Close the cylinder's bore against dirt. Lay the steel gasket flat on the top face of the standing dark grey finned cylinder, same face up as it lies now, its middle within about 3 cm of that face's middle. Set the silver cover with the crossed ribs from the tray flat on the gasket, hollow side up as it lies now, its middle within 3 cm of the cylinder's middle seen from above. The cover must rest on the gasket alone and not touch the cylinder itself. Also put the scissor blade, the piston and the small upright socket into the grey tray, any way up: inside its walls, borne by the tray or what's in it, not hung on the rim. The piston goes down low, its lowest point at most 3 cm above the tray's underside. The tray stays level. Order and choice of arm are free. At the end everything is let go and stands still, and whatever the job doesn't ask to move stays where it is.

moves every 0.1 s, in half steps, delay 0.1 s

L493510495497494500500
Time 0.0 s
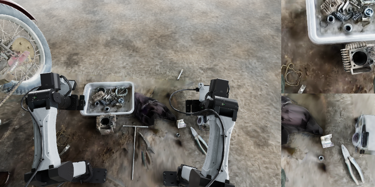C557 R572669340499590544600502499098 L424668348502589545600500496098

L486522493497488500500
L467548483494472500500
L449562475493458501500
L427586458489440499500
L414602452489428499500
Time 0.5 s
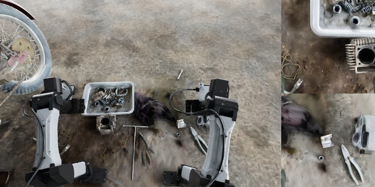C557 R572669340499590544600502499098 L419681345497593537599498513098

L406616449486420496500
L405618448485416495500
L406620446485414492500
L406622446485416492500
L410628448485418489500
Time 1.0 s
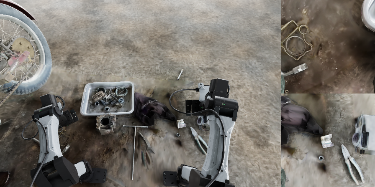C557 R572669340499590544600502499098 L401708334486597520579499562098

L412630447485418486500
L432620461491438489500
L448608476493456492500
L471578488497476497500
L482554494499486498500
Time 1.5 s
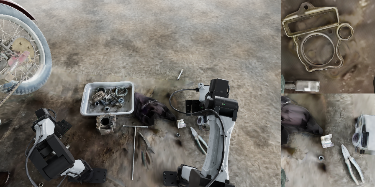C557 R572669340499590544600502499098 L388733328488599508551499586098

L489524496500492500500
L489510496
L490502498
L490502498
L492502499
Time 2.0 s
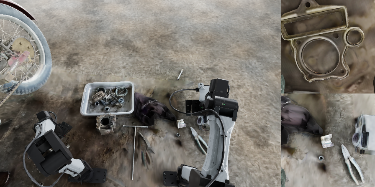C557 R572669340499590544600502499098 L388736328488599507549500587098

L492502499
L493502498
L496500498
hold
hold
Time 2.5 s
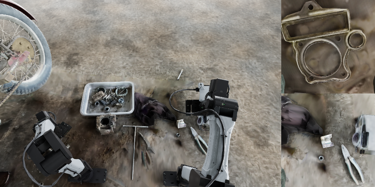C557 R572669340499590544600502499098 L387736328488599508548499588098

hold
L497512500
L496526498
L496536495
L498540494
L497532497
L497526497
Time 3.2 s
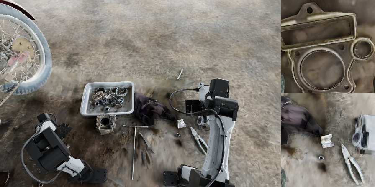C557 R572669340499590544600502499098 L386743328487599508546499589098

L500514497
L502508499
L502506499
L502506499
L502508499
L502508499
L502506499
L502506499
L502506499
L502508499
L502506499
L502506499
L502506499
L502506499499504498460
L502508499499504498460
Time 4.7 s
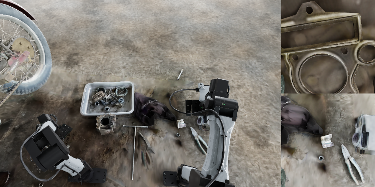C557 R572669340499590544600502499098 L385744328486599508546499589086

L503508497499504498460
L506506498499504498460
L506506498499504498460
L506508498
L506506498
L506508498
L506508498
L506508498
L505506496
L506508498
L506508498
L506508498
L505506496
L505508496
L506508498
L506506498
L490474513504504505490
L477440528512504511490
L484402527512506511490
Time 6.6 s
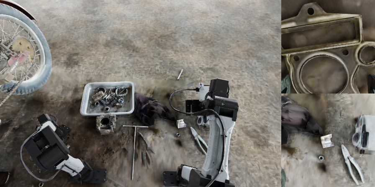C557 R572669340499590544600502499098 L385743328487599507546499589086

L489368528512508511490
L530354532512528511490
L570356538511546509490
L616382543509566508490
L638402550511578506490
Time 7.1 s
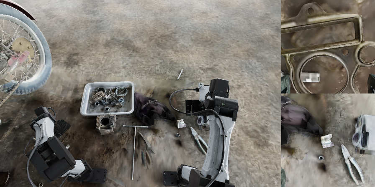C557 R572669340499590544600502499098 L395722330488599510561500579086

L651418547508584503490
L653422543506584500490
L653420543507582499490
L654420544509582498490
L657424544509582498490
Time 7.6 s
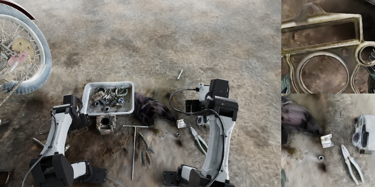C557 R572669340499590544600502499098 L427710336494599512594501533086

L658432543507584496490
L624486530506564498490
L588532519506546495490
L546548508503526497490
L523548490496516498490
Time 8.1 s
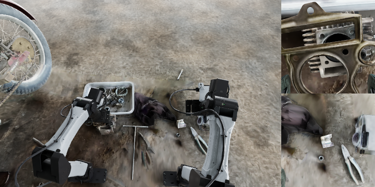C557 R572669340499590544600502499098 L448710343501599517600500496086

L515524493499512498490
L513506494500510497490
L515496495500510497490
L515496495500508497490
L515494495500508497490
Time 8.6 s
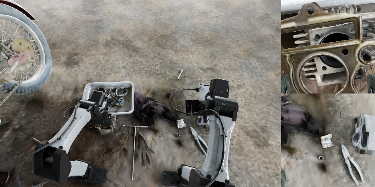C557 R572669340499590544600502499098 L448713343500599516600501494086

L515496495500508497490
L513496497500508497490
L509496498
L504496499
L503496500
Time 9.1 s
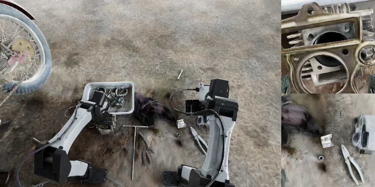C557 R572669340499590544600502499098 L450713342502599515600499491086

L500496500
L500496500
L500496500
L500496500
L500496500
L500496500
L500496500
L500496500
L501504502
L501512502
L501526502
L502540499
L500540494
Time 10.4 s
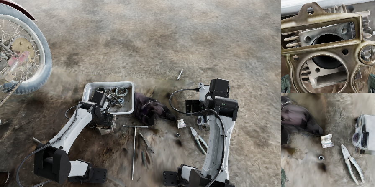C557 R572669340499590544600502499098 L451715343503599517599499490085

L498536494
L497526497
L497520497
L497516497
L499514498
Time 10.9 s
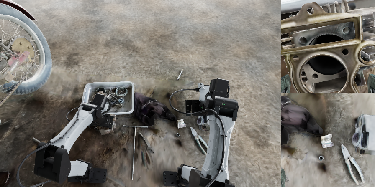C557 R572669340499590544600502499098 L451718342503599516599499489085

L499514498
L499512498
L499510498
L499508498
L499506498
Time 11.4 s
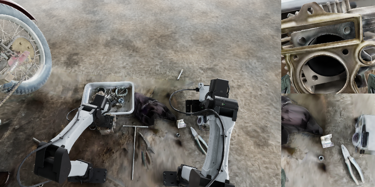C557 R572669340499590544600502499098 L451719342503599516599499489085

hold
hold
hold
hold
L500500500500500500514
L500500500500500500513
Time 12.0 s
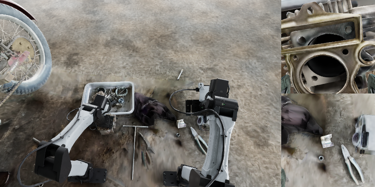C557 R572669340499590544600502499098 L451720342502599515599499490086

L500500500500500500511
hold
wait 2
L503474513506500498500
L508448525510500497500
L508414528511500498460
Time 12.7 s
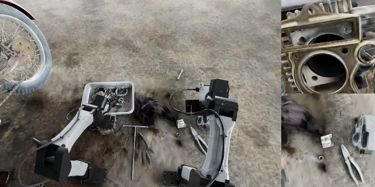C557 R572669340499590544600502499098 L451719342502599515599499490097

L508388528511500498460
L525406566514498498460
L542430604517498496472
L551482630514498498483
L552516637516498500500
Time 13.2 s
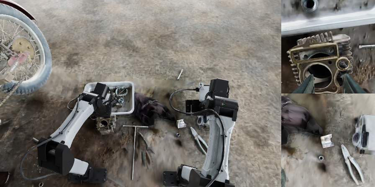C557 R572669340499590544600502499098 L457705357505597522599497490030

L553532642517496501500
L552534640517496501500
L552530643518496503500
L553530644520496501500
L553530647520496501500
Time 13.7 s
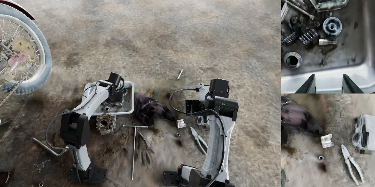C557 R572669340499590544600502499098 L469718386504595530600498491030

L551530648521496500500
L538540623517498501500
L524550595514498501500
L510540560510498502500
L502526543507498502500
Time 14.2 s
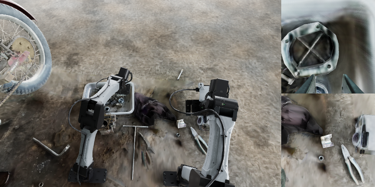C557 R572669340499590544600502499098 L477732407504593536600499491030

L499500530507498502500
L499484527508500501500
L498478523508500501500
L497480521508498501500
L497482521508498501500
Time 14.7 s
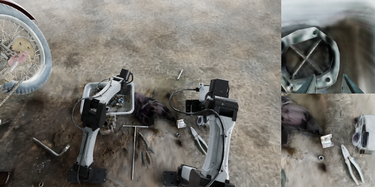C557 R572669340499590544600502499098 L477734408504593536600499492030

L496482520508498501500
L497486515
L497492508
L498494504
hold
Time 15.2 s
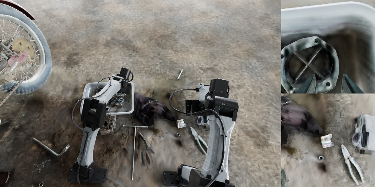C557 R572669340499590544600502499098 L477732410503592540600500492030

hold
L507508502
L517516504
L515534511
L515550514
L512548511
L509538508
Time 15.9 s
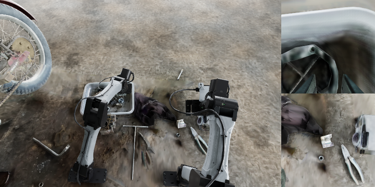C557 R572669340499590544600502499098 L478739413503592540600500492030

L510518505
L508504503
L506506498
L506504498
L506504498
L506504498
L506504498
L506504498
L503504497
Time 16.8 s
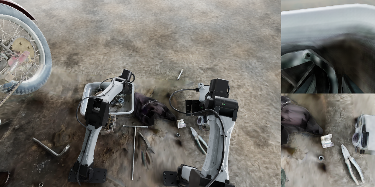C557 R572669340499590544600502499098 L479740414503592540600500493030

L503504497
L503504497
L500504497
L500504497
L500504497
L500504497
L500504497
L500504497
L500504497
L500504497497502500470
L500504497497502500470
L502504499499502498488
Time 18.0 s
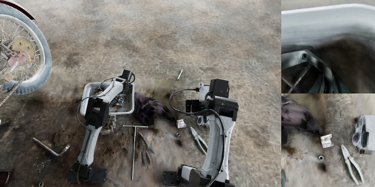C557 R572669340499590544600502499098 L479740414503592540600500493012

L499502498498500501488
L499504498498500501488
L503454513507500496490
L509406526516500494490
L506372519518500493490
L501348510519500494490
L486340462515502495490
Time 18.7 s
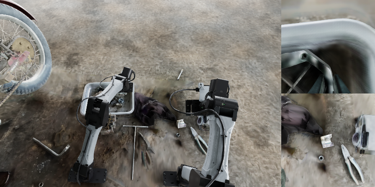C557 R572669340499590544600502499098 L480735414504592538600499492012

L477316430517504496490
L464322388517506496490
L458354359514510498490
L453396345508512501490
L454422342504512502490
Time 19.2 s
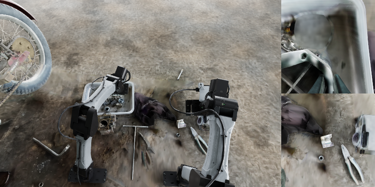C557 R572669340499590544600502499098 L473713391505592539599499489012

L453428345504512502490
L452424343506512500490
L452424343508512501490
L452428343510512499490
L463482381510510499490
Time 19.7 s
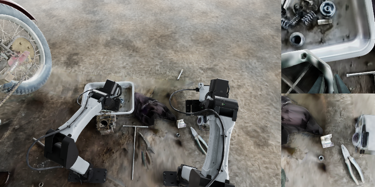C557 R572669340499590544600502499098 L464702358507593536598499483012

L473534420510508499490
L483556459504506502490
L488548476
L493512492507504499490
L495496494507504499490
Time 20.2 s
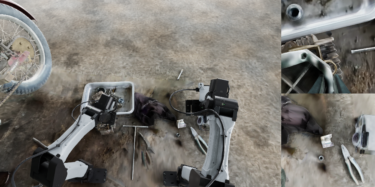C557 R572669340499590544600502499098 L461711348508593537598499480012

L495488494508502501490
L495486497508502501490
L495486497508502501490
L495486497507502499490
L495486497507502499490
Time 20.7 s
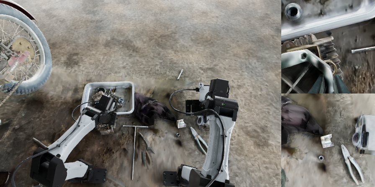C557 R572669340499590544600502499098 L461711348509592537598499479012

L496490498
L497496500
hold
hold
hold
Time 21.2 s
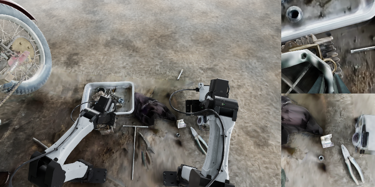C557 R572669340499590544600502499098 L461710347510591539598499478012

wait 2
L497508500
L497518500
L497528500
L499534498
L499530498
L497528497
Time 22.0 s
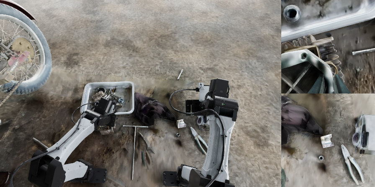C557 R572669340499590544600502499098 L461715347510591540598499478012

L499516498
L499510498
L498506501
L498506501
L500506500
L500506500
L500506500
L500504500
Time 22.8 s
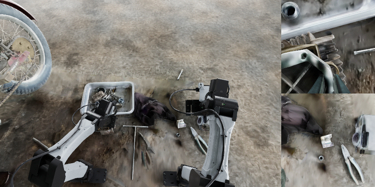C557 R572669340499590544600502499098 L461717347510591540598499478012

hold
hold
hold
hold
L500500500500500500518
L500500500500498500518
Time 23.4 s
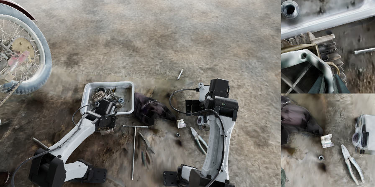C557 R572669340499590544600502499098 L461717347509591539598499478015

L500500500500498500514
hold
hold
hold
L506468510505500496500
L510438521509500495500
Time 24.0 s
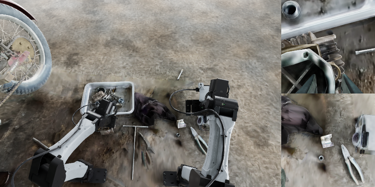C557 R572669340499590544600502499098 L461717347509591540598500478029

L520398514509498495516
L528376502506494495516
L575420470500482494508
L617472446495468494500
L638532424486456496500
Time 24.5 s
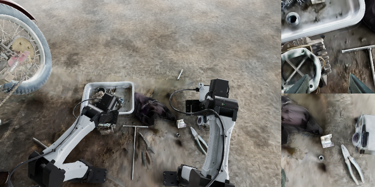C557 R572669340499590544600502499098 L472702343509592538598500479044

L632556423487442498500
L628562424490436495500
L627560427492434494500
L629558426492434494500
L632560426492436494500
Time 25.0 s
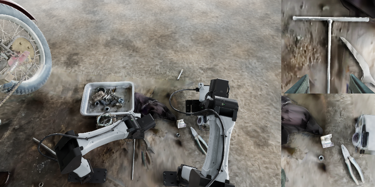C557 R572669340499590544600502499098 L501718324495596528600504504044

L605572447495444491500
L578582467497454490500
L541568489498468491500
L523548502498480494500
L510522502499488496500
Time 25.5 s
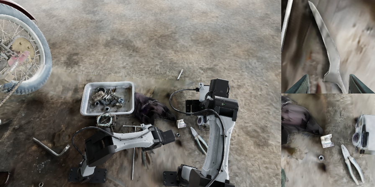C557 R572669340499590544600502499098 L516734318491596525596502528044

L502512499499494498500
L499510496
L497508497
L496508495
L496508495
L496508495
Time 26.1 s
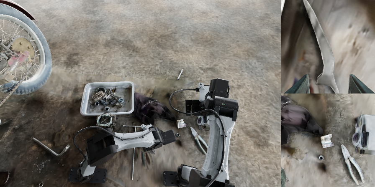C557 R572669340499590544600502499098 L516734318492596525595501530044

L496508495
L497506497
L496504498
hold
hold
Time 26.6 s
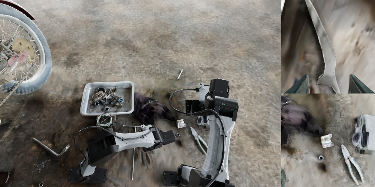C557 R572669340499590544600502499098 L516735317490597524595502530044

hold
hold
L500514503
L500528506
L497540505
L494544508
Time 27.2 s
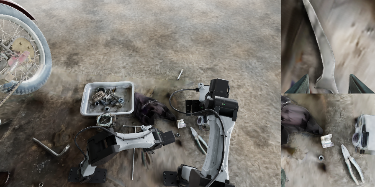C557 R572669340499590544600502499098 L516739318492597524595500530044

L492538509
L492528509
L494516511
L495508510
L495508510
